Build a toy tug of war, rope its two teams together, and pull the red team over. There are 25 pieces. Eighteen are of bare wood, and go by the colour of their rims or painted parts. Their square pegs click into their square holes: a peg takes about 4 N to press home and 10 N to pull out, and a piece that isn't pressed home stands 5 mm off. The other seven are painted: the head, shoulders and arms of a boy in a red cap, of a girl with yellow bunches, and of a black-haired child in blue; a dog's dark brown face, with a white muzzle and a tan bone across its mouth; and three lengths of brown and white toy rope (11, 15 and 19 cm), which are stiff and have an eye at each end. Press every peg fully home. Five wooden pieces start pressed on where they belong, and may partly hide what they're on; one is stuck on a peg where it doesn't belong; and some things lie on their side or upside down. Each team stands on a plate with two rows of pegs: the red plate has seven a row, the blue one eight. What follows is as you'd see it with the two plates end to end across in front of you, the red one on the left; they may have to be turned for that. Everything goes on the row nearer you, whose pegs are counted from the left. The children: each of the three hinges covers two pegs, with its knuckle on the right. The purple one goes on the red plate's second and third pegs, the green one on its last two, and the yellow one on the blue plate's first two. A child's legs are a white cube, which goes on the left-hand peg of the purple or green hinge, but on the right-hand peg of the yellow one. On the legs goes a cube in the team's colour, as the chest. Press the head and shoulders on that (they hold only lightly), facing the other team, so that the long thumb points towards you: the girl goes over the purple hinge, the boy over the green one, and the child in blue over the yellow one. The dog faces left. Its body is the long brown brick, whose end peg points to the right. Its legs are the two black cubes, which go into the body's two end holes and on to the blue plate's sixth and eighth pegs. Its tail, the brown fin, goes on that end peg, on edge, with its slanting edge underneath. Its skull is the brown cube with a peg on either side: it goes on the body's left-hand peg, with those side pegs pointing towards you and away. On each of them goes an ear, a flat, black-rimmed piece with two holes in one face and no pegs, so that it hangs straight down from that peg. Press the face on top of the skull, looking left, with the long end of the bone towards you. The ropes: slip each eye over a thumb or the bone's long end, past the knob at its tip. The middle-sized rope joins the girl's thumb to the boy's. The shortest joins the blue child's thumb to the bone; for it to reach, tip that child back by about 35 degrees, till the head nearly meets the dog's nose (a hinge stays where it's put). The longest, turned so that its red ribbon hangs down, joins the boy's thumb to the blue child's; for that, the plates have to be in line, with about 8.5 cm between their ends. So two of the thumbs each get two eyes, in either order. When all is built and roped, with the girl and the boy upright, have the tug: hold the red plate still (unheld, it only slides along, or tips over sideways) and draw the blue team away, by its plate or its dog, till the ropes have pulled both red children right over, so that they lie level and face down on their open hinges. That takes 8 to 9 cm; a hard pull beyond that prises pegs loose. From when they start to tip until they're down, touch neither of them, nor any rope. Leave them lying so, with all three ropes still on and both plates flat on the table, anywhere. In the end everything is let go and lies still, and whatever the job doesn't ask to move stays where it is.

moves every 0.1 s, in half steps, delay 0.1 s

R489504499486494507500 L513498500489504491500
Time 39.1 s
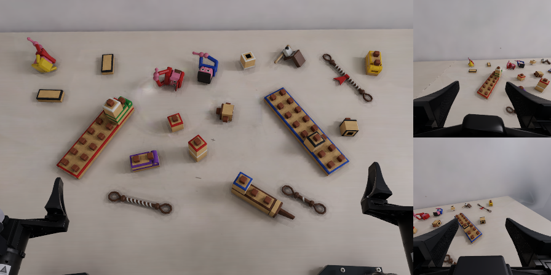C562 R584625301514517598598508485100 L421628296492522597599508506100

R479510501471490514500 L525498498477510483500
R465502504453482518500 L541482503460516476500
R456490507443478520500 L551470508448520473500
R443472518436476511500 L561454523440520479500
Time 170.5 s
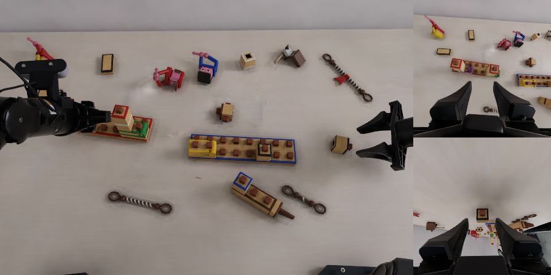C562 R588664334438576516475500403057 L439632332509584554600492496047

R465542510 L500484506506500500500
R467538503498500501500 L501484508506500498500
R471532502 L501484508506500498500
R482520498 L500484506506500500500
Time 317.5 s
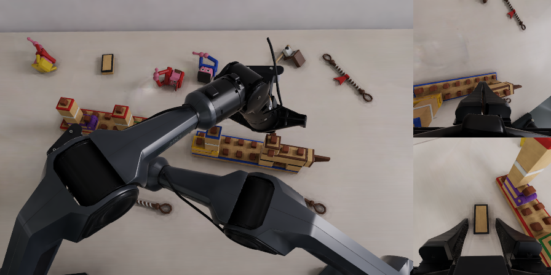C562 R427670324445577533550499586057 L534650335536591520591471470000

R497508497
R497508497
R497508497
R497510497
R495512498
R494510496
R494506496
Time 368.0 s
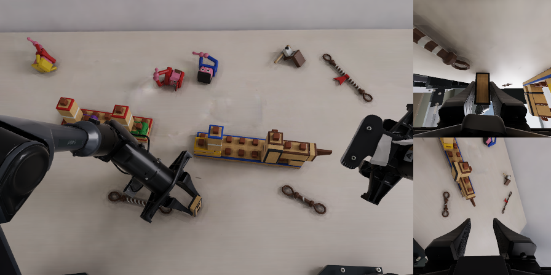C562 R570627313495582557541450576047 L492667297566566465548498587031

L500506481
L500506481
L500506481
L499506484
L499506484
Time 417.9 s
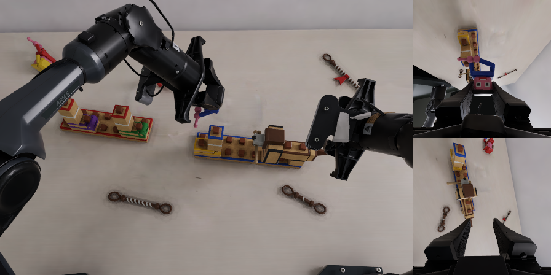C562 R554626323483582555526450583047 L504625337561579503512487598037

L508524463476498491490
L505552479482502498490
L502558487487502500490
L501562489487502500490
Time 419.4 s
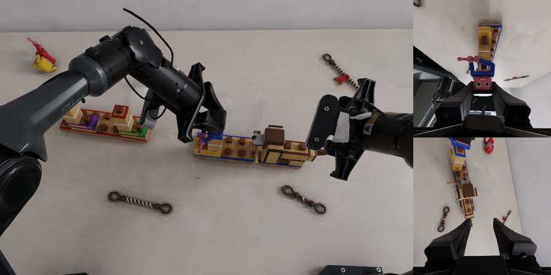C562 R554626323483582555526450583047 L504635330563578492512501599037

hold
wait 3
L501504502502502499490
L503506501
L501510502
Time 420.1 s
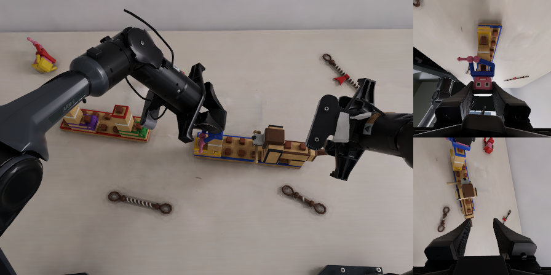C562 R554626323483582555526450583047 L505635331563577492513500599037

L500512500
L500512500
L500510500
L499510498
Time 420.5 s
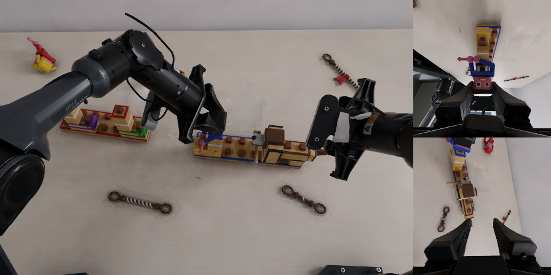C562 R554626323483582555526450583047 L505637331563577492513500599037

L499510498
L499510498
L499510498
L500508500
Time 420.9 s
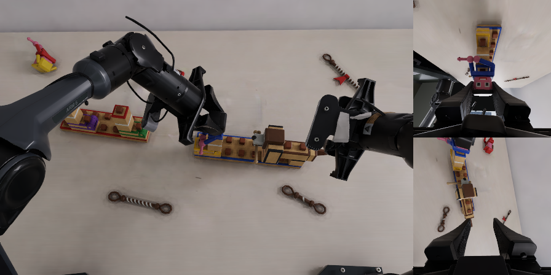C562 R554626323483582555526450583047 L505638331563577492513500599037

L500508500
L500508500
L500508500
L500508500
L500508500
L500508500
L500508500
L500506500
L500506500
L500506500
L500506500
L500506500
L495506504
L491506505
L497508499
L504508494
L499508498
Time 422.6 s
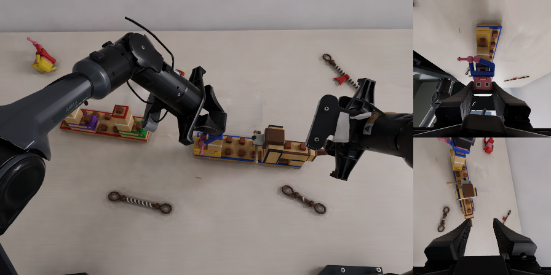C562 R554626323483582555526450583047 L505638331564577492513500599037

L491510505
L496502501
L502502495
L499508496499502503490
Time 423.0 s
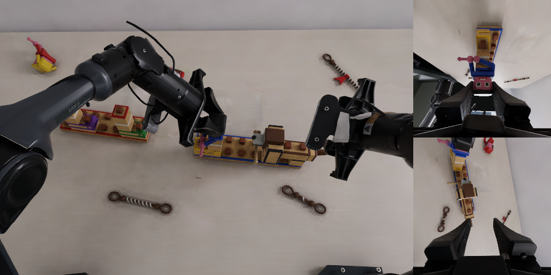C562 R554626323483582555526450583047 L505640331563577492513500599037

L495518498498502505490
L489534493494502506490
L488548489491502510490
L485554488489502510490
L484560484487502513490
L482560485487502513490
L483558487487502513490
L491536493492502507490
L497512499497500503490
L498504501498500501490
L499498503500500500490
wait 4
L500502500500502500525
L500500500500502500524
L500500500500502500521
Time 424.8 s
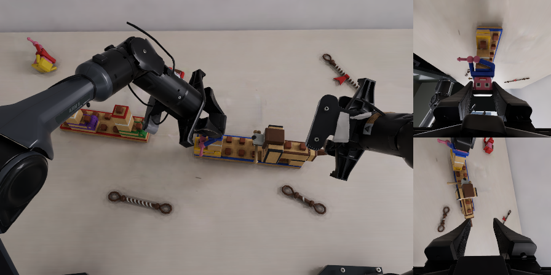C562 R554626323483582555526450583047 L505642331563577492513501599058

L501490497
L501486497
L501486497
L501486497
L501486497
L501484497
L495470493499502498500
L488456489496502499500
L483438493502504499500
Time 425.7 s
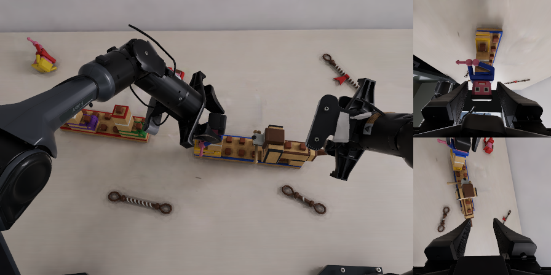C562 R554626323483582555526450583047 L505641331563578491513501599061

L477428500506506498500
L468440524520512495500
L461456541530518494500
L446472563542528494500
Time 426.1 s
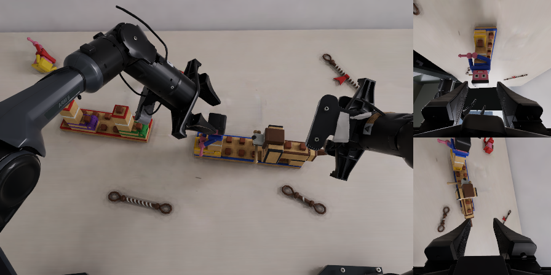C562 R554626323483582555526450583047 L501634335564577494517493598061

L436482577551534493500
L414492593558538495500
L401498604562538496500
L390498604565538499500
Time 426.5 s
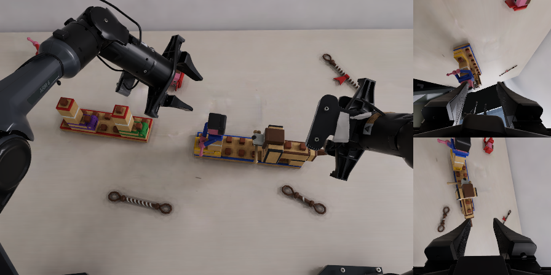C562 R554626323483582555526450583047 L487633350565576506534464587061

L385498601566536501500
L378498593567534504500
L371496591568532506500
L364496583567532511500
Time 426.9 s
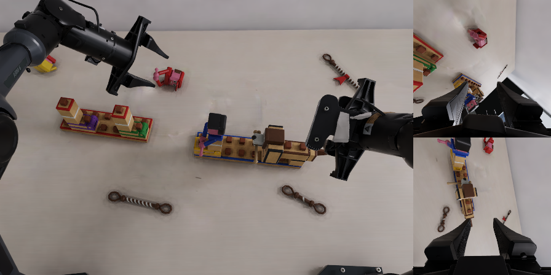C562 R554626323483582555526450583047 L467635366566572520549438561061

L358496579567530515500
L358498566565528518500
L360498559564526520500
L356498550564526525500
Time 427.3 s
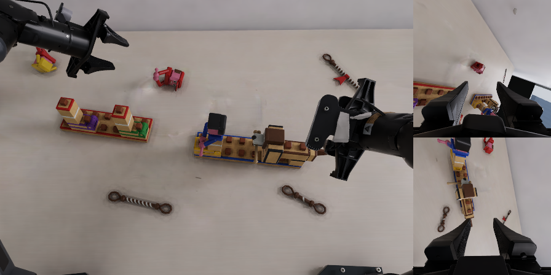C562 R554626323483582555526450583047 L442637378564569535563427528061

L351498545563526529500
L344498537562524533500
L339498530563522535500
L340498519559520537500
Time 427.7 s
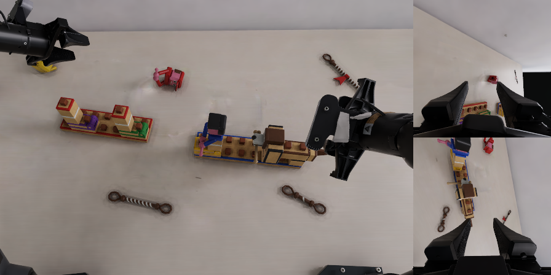C562 R554626323483582555526450583047 L417640384558565549577436495061

L341500512555518538500
L356502505547512537500
L372504502539510533500
L397512502529504524500
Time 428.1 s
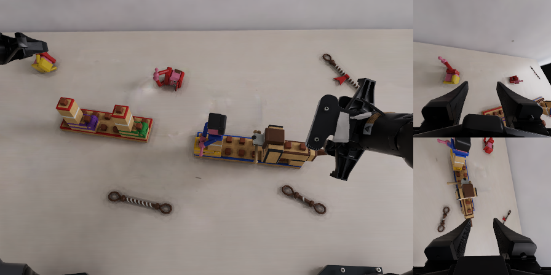C562 R554626323483582555526450583047 L391643385549562562586457474061

L419520505520502516500
L446544508513500508500
L460564514508500504500
L477570514504498499500
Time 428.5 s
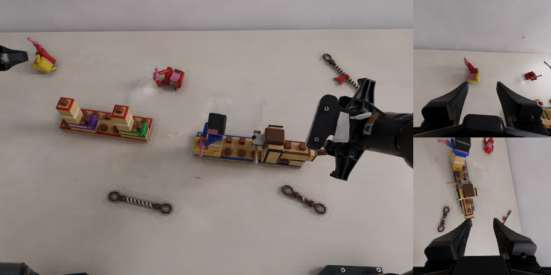C562 R554626323483582555526450583047 L380651386545560566589465470061

L486568513
L500542517503498497500
L508522525
L509498520
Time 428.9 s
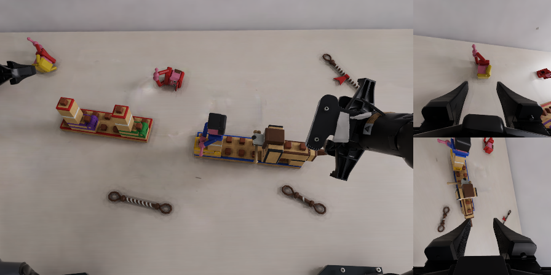C562 R554626323483582555526450583047 L379664387545561566589464472061

L510486516
L508482510
L505482509
L505482507
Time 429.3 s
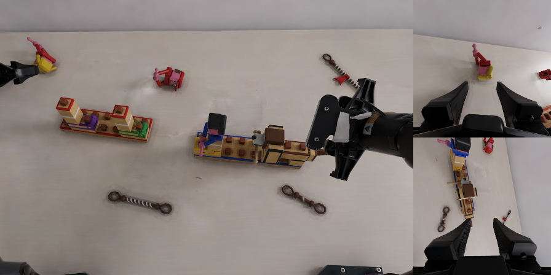C562 R554626323483582555526450583047 L379664389545560566589464472061

L505484507
L505484507
L505482507
L505484507
L505484507
L505484507
L505484507
L505484507
L504486505
L503488503
L503490501
L503492501
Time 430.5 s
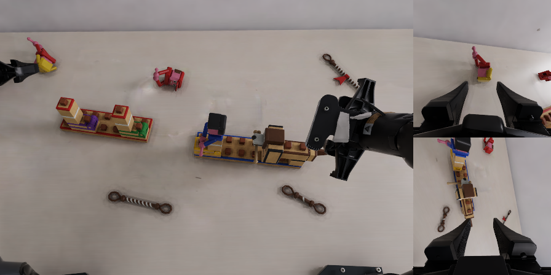C562 R554626323483582555526450583047 L380663389545559567589464472061

L503492501
L503492501
L503492501
L502492499
L502492499
L500492500
L502494499
L502492499
L502492499
L508500510
L514508523499500498500
L521516531
L526528531
L524532526497500497500
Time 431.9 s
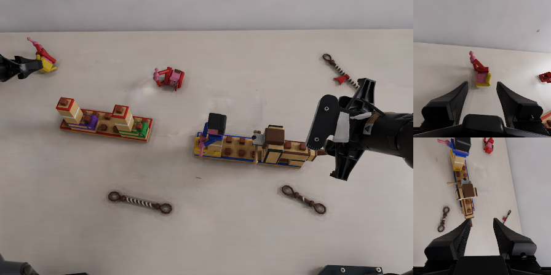C562 R554626323483582555526450583047 L383664394546558567589465470061

L518528521
L508516512
L501508504
L496504501
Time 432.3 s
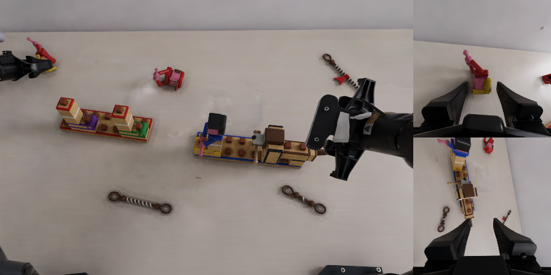C562 R554626323483582555526450583047 L385667396547558566588464469061

L496504499
L496504499
L497506499
L497506499
L497506499
L497506499
L497506499
L497504499
L497504499
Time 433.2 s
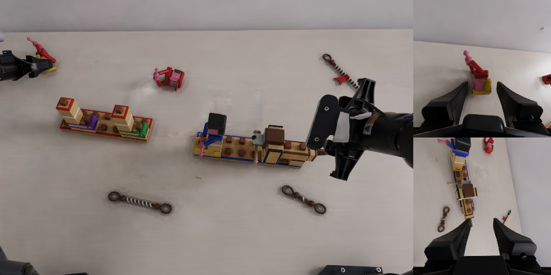C562 R554626323483582555526450583047 L385667396547558567588464470061

L497504499
L497504499498500501460
L497504499498500501460
L497504499498500501460
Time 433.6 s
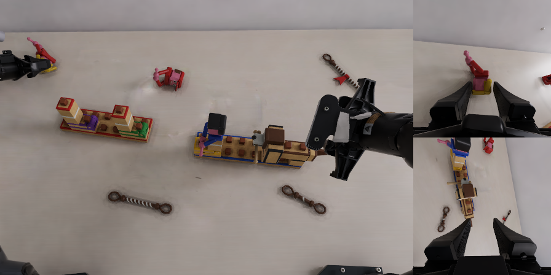C562 R554625323483582555526450583047 L385667397546558567588464470037

L497506497498500501464
L497504497498500501464
L497504497498500501464
L497506497
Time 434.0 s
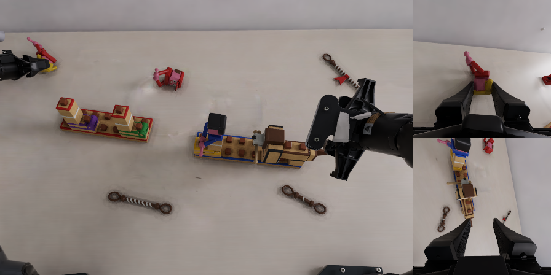C562 R554625323483582555526450583047 L385667397546558567588464470037

L497506497
L497504497
L497504497
L497506497
L497506497
L497506497
L497504497
L497504497
L497504497
L497506497
L497504497
L499504496
L501486496497498497490
L502470495494496496490
L502452495485482486490
L503436497479470476490
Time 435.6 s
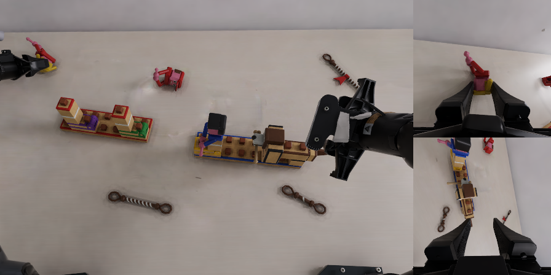C562 R554625323483582555526450583047 L385666396545560566588461475037

L515424495467450461490
L525420493460436450490
L538418483453424442490
L546416474451418439490
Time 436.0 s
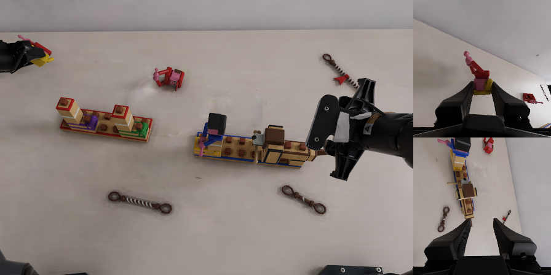C562 R554625323483582555526450583047 L389655394540564566577438513037

L549416464455414437490
L549418458457412437490
L547422448463410437490
L549424441465408436490
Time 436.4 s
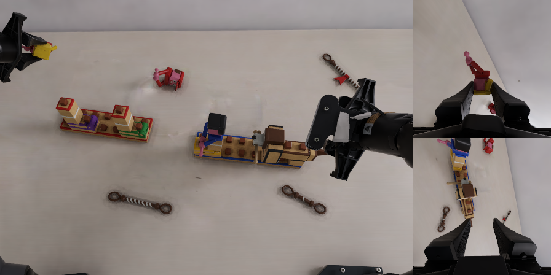C562 R554625323483582555526450583047 L397643388532569565533427560037

L549430432470408436490
L547434429473408435490
L545440423478408436490
L543444417482408434490
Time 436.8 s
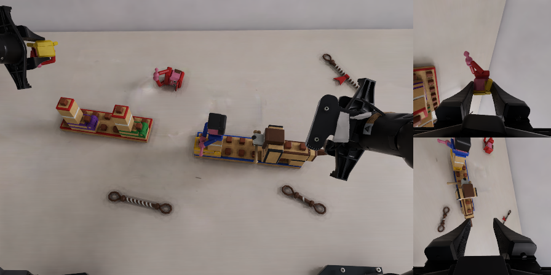C562 R554625323483582555526450583047 L406633376523571566472440575037

L541452416485416439490
L539458417489424444490
L531468424494434451490
L525474432498442456490
